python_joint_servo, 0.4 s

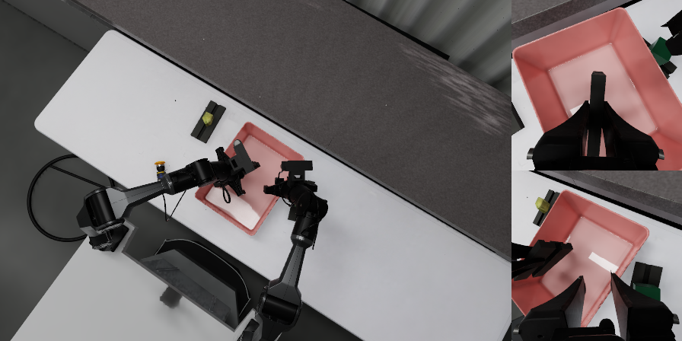R joints 14 116 -106 24 66 -24, 448 -95 175, 23 46 -86, 60 -76 -25, 32. L joints -34 110 -90 1 44 -9, 409 32 154, 43 -25 -87, -49 -87 1, 15. Camera 251 -132 1303, 15 11 -98, 56 -83 0
right.servo_j([0.250, 2.031, -1.852, 0.427, 1.145, -0.422])
right.gripper.move(0.032)
left.servo_j([-0.601, 1.927, -1.569, 0.019, 0.773, -0.159])
left.gripper.move(0.015)

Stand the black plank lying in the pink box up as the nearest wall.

right.servo_j([0.227, 2.107, -1.852, 0.043, 1.211, -0.231])
right.gripper.move(0.031)
left.servo_j([-0.657, 1.993, -1.658, -0.099, 1.011, 0.426])
left.gripper.move(0.000)
